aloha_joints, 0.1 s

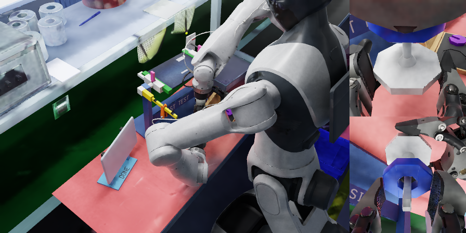R joints 33 -102 -36 -91 -118 -38 -41, 298 90 179, 1 0 -100, -61 79 0, 50. L joints 27 -48 46 -92 20 22 71, 303 84 117, 60 -79 7, -80 -61 0, 68. Camera -311 890 1140, 49 -52 -69, -73 -69 0
[0.472, -0.837, 0.804, -1.609, 0.346, 0.389, 1.234, 0.56, 0.575, -1.787, -0.624, -1.585, -2.052, -0.665, -0.721, 0.41]

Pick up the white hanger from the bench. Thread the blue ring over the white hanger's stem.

[0.472, -0.837, 0.804, -1.609, 0.346, 0.389, 1.234, 0.43, 0.539, -1.799, -0.645, -1.571, -2.059, -0.659, -0.697, 0.30]
